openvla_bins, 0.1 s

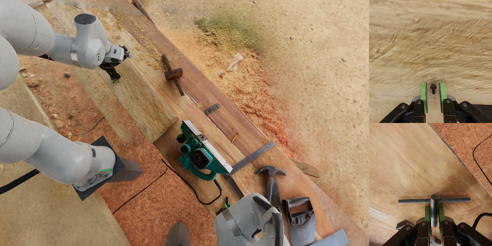R 195 380 786, 1 1 100, -100 -3 1, 15. L -360 -228 906, -8 36 93, 68 70 -21, 22. Camera 878, 0 -29 -96

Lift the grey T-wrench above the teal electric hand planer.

128 128 128 128 128 128 0 130 125 120 128 128 128 135
